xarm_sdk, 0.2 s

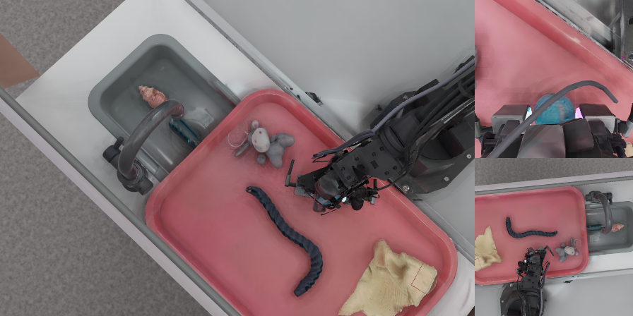R 165 -37 86, 1 0 -100, -59 81 0, 43. Camera 346 -40 909, -14 -15 -98, -73 69 0
arm.set_servo_cartesian([164.8, -36.6, 85.9, -179.8, 0.4, -143.9])
arm.set_gripper_position(839)

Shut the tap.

arm.set_servo_cartesian([162.4, -36.4, 84.9, -180.0, 0.0, -143.4])
arm.set_gripper_position(850)
